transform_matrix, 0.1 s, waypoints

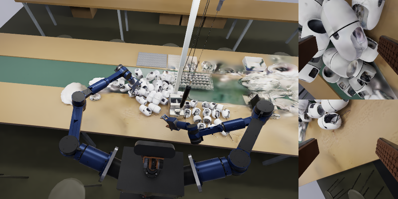R 352 -75 187, 44 44 -78, -49 -61 -62, 75. L 667 171 152, 35 -13 -93, -74 58 -36, 75. Camera -183 19 1285, 55 3 -83, 9 -100 3
right matrix: 0.752 -0.490 0.441 0.352 -0.657 -0.611 0.441 -0.075 0.053 -0.621 -0.782 0.187; gripper: 0.075
left matrix: -0.581 -0.735 0.349 0.667 -0.807 0.575 -0.132 0.171 -0.104 -0.359 -0.928 0.152; gripper: 0.075

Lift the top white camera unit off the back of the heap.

right matrix: 0.749 -0.493 0.443 0.352 -0.661 -0.612 0.435 -0.075 0.057 -0.619 -0.784 0.187
left matrix: -0.526 -0.775 0.352 0.670 -0.847 0.514 -0.134 0.169 -0.077 -0.368 -0.927 0.149
